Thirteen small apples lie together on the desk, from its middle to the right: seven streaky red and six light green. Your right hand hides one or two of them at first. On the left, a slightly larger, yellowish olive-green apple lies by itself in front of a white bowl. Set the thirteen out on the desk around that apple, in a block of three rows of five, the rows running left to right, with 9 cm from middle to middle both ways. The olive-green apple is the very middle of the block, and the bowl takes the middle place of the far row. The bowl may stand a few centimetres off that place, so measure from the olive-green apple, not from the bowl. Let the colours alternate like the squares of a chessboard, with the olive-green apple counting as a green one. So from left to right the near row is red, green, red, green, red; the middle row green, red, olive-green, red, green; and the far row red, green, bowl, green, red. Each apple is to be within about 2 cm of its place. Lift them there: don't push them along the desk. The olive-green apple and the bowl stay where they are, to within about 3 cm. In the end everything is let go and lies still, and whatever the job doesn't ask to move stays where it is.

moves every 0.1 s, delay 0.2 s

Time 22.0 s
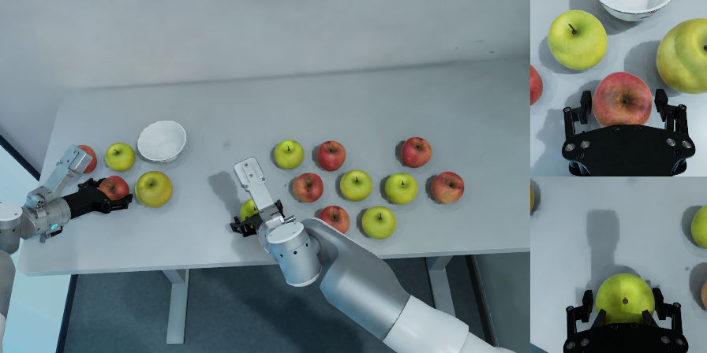C558 R477713358468570563589500546070e561666268 L403713374542564564584500445071e394651257

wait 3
R501489498 L498491498
R502478495 L497483495
R506459494 L495471492
R511447492501501501500 L495464489
R529450496502503502500 L511462486500497499500
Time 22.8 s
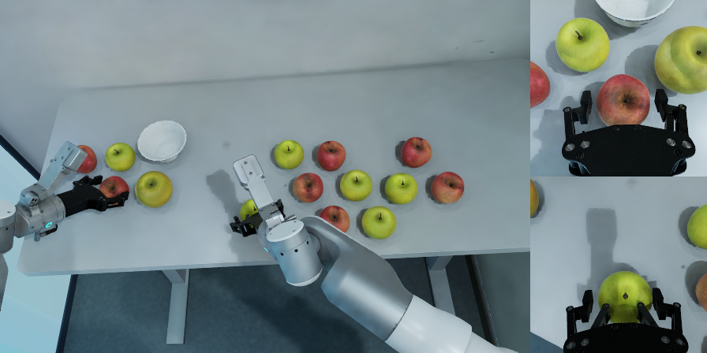C558 R478708356468572562589500546070e563666268 L402708373542564564584500445071e391650254

R545460498502505502500 L527465483499495499500
R561481503502507500500 L545479480499496498500
R562492505502506501500e548494488 L550490483499495498500
R566503506502506501500e550492485 L555502483498494498500
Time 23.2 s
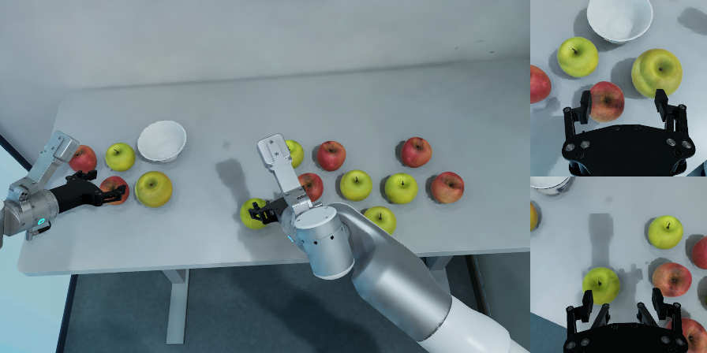C558 R492690354471570565591500541070e572666266 L408693368539564566587498451071e384648245

R566504508503507500500 L557504486498494497500
R564508507502507500500 L559506486498494497500
R564508507501507500500 L559506487499494497500
R566508507502508501500 L560506486499494496500
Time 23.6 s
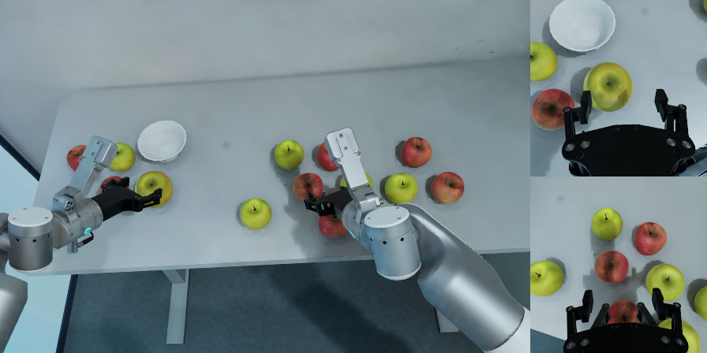C558 R518691357476568570595500532070e590664259 L428692363533564569592495461071e385654241

R565507508502508501500 L560507486498494496500
R565509507501507500500 L560505486498494496500
R566508508502507500500 L561505487499495496500
R565509507502506500500 L558504487499496497500
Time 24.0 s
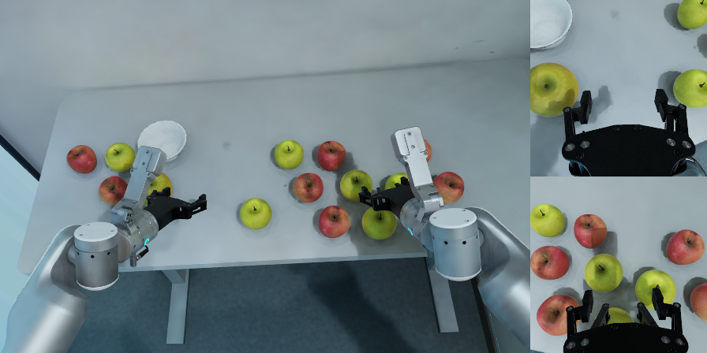C558 R544694360483566573597500522070e603661250 L449695359527564572596491472071e394666243

R562509507501505500500 L554504488499496497500
R551506506500504500500 L544503490499498497500
R541504504500504500500 L536504492499499498500e518507506
R521502502 L519502496e507501505
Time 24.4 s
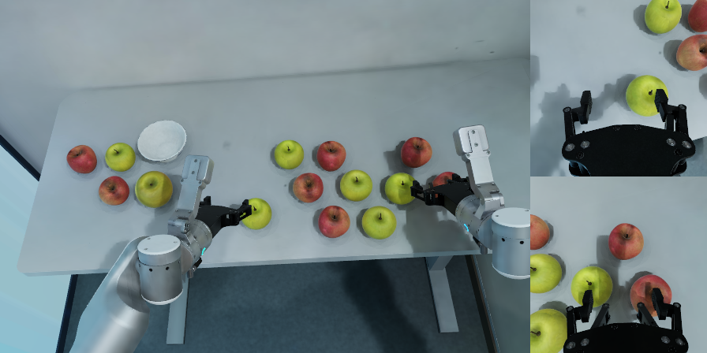C558 R568698363488565575599500515070e611656243 L469696354523564573597488480071e408676246

R508501501 L509499498
L501498500
L502498500
L502498500
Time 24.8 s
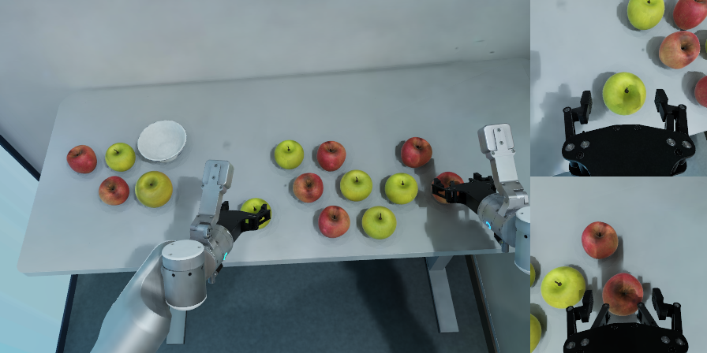C558 R576698364490565576599500512070e614654242 L476697353523565573597487481071e412678247

L502499500
L502499500
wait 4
L503510503
L505520506
L506528507
L506530507
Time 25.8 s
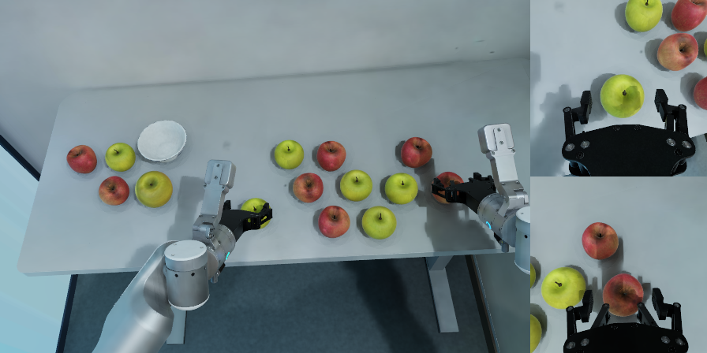C558 R576698364490565576599500513070e614654242 L477699354523564573597487481071e413678247

L505526506
L503523505
L502516504
L501512503
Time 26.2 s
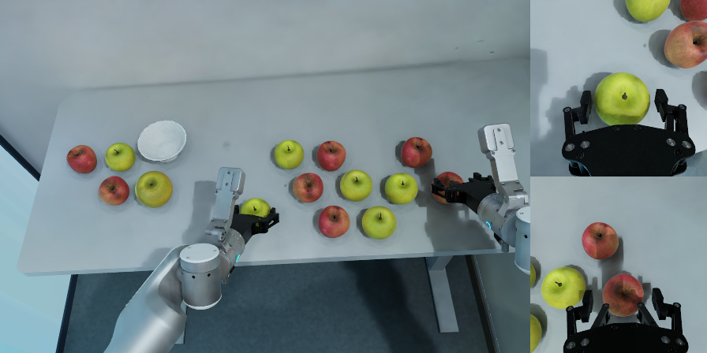C558 R576698364490565576599500513070e614654242 L479709357524564573597487480071e414678247

L500505502500500500460
L499502500500500500460
L499501500500500500460
L499501500500500500460
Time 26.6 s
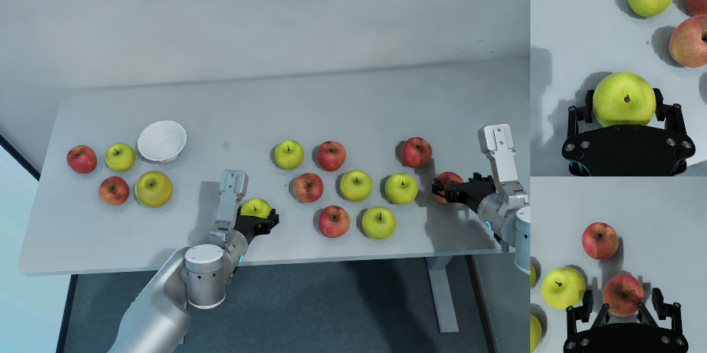C558 R576698364490565576599500513070e614654242 L480713358523564573597487480062e415679248

L499501500500500500460
hold
L497488500
L495475500
L481467518500494500490
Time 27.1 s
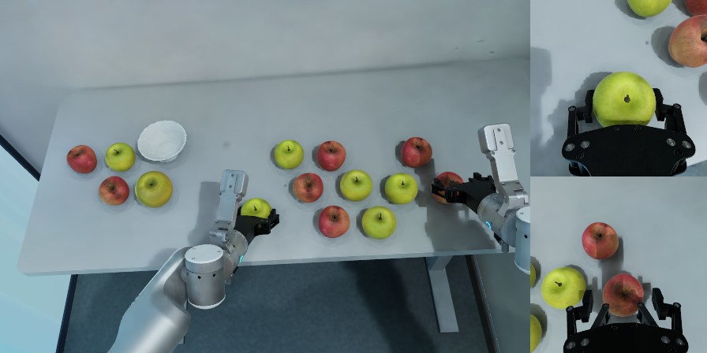C558 R576698364490565576599500513070e614654242 L480712357524564573597487480062e415678248

L467468534501488500490
L461478544501480499490
L463489545500475499490
L466497544500474499490
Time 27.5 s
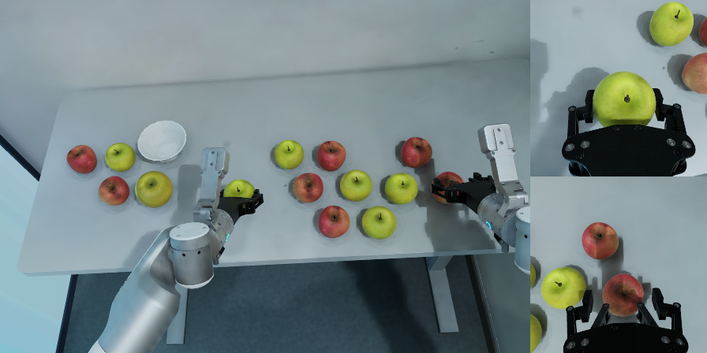C558 R576698364490565576599500513070e614654242 L470702366514564575599487493062e417676253

L467498545500475500490
L467504543500478500490
L470507543500482499490
L481517531500491499490
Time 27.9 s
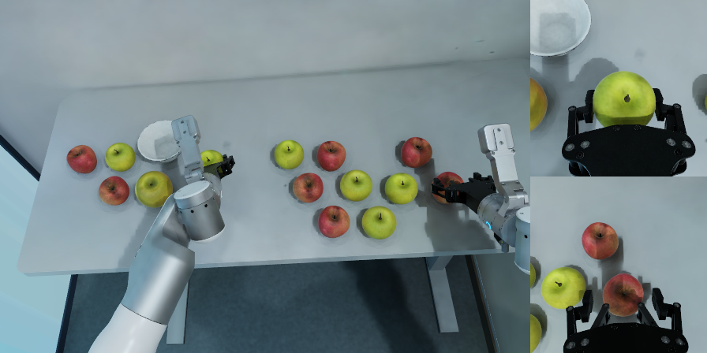C558 R576698364490565576599500513070e614654242 L454702383486564575595487528062e429672263

L491521520
L498522508
L501517503
L503507502
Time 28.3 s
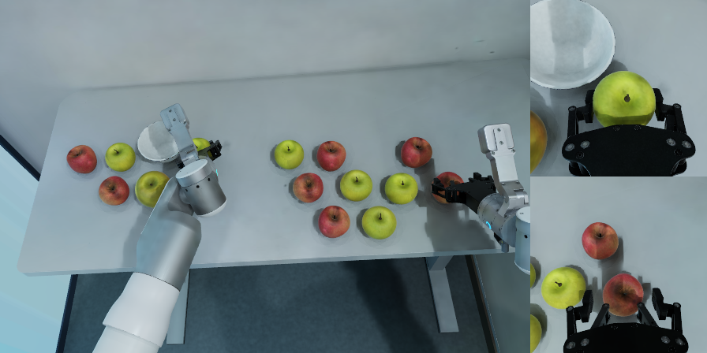C558 R576698364490565576599500513070e614654242 L447710394478564573591486539062e436664270

L502502501
hold
L502499500
L502499500
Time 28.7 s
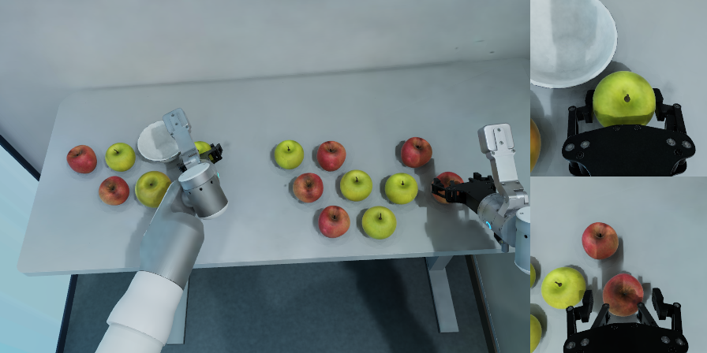C558 R576698364490565576599500513070e614654242 L447713395478564573591486540062e438663271

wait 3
L501500500500500500514
L500500500500500501510
L500500500500500501509
hold
